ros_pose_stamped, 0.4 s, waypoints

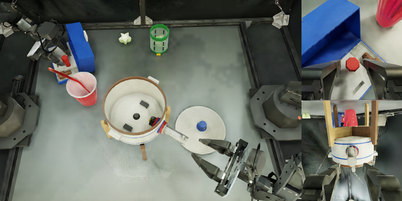R -156 -145 155, 56 83 1, -83 56 4, 40. L 224 289 55, -25 -59 -77, -92 39 0, 39. Camera -317 -14 778, 44 -1 -90, -3 -100 0
right_pose: {position: {x: -0.1555, y: -0.1447, z: 0.1547}, orientation: {x: -0.317, y: 0.627, z: 0.349, w: 0.620}}
right_gripper: {position: 0.0395}
left_pose: {position: {x: 0.2243, y: 0.2893, z: 0.0553}, orientation: {x: 0.521, y: -0.783, z: 0.187, w: 0.285}}
left_gripper: {position: 0.0386}

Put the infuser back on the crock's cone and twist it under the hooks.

right_pose: {position: {x: -0.1554, y: -0.1438, z: 0.1575}, orientation: {x: -0.312, y: 0.626, z: 0.354, w: 0.621}}
right_gripper: {position: 0.0403}
left_gripper: {position: 0.0396}
